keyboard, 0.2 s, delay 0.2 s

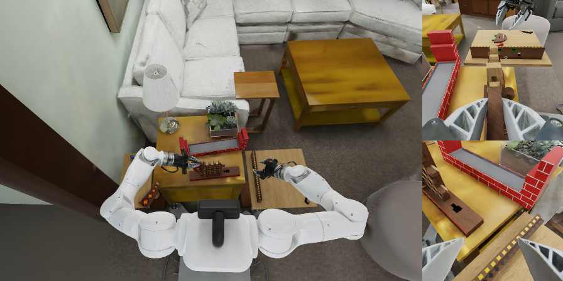R 271 1237 519, -54 68 49, 67 0 75, 69. L -92 1194 526, 86 50 9, 10 1 -99, 14. Camera 1389, -1 87 50, 100 1 0

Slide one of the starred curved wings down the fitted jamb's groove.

L> f3 x6
